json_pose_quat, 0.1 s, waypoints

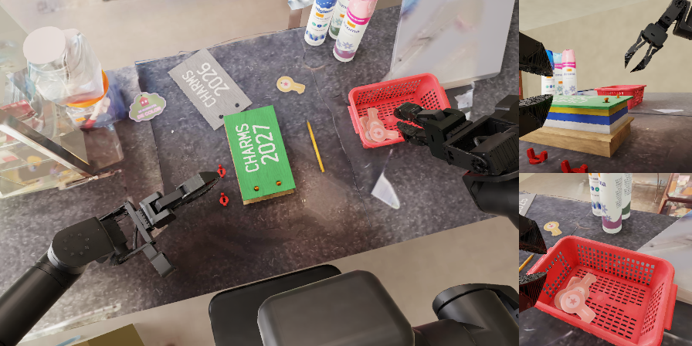R 412 -319 144, 61 20 -77, -73 -25 -64, 23. L 397 96 106, 33 -94 -5, 2 6 -100, 23. Camera 166 54 931, 25 -6 -97, -25 -97 0
{"right": {"position": [0.412, -0.319, 0.144], "rotation": [0.275, -0.766, 0.546, -0.200], "gripper": 0.023}, "left": {"position": [0.397, 0.096, 0.106], "rotation": [0.130, -0.109, 0.717, -0.676], "gripper": 0.023}}

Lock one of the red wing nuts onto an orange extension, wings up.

{"right": {"position": [0.411, -0.319, 0.145], "rotation": [0.277, -0.765, 0.545, -0.199], "gripper": 0.024}, "left": {"position": [0.392, 0.098, 0.114], "rotation": [0.198, -0.004, 0.798, -0.569], "gripper": 0.042}}
